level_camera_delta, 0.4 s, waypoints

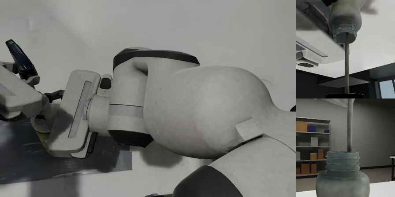R -245 698 464, -99 2 16, 16 -1 99, 42. L -254 578 465, 55 50 67, -78 2 63, 33. Camera 856, -3 82 57, 100 4 0

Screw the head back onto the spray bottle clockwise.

R496491501499502502490 L497529496501498502489
